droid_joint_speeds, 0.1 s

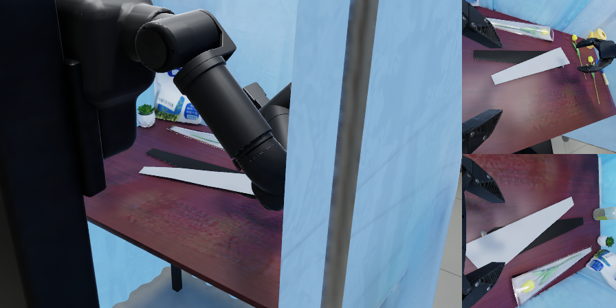R joints -2 -47 22 -127 3 42 58, 375 -122 109, 17 59 -79, 98 -18 9, 108. L joints 42 28 26 -148 -20 6 -81, 239 204 190, 26 -57 -78, -95 0 -31, 108. Camera -709 -875 831, 70 53 -47, 60 -80 0

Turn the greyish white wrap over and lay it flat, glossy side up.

[-0.58, 0.14, 0.60, 0.38, 0.30, -0.17, 0.38, 0.00, 0.00, 0.00, 0.00, 0.00, 0.00, 0.00, 0.00, 0.00]
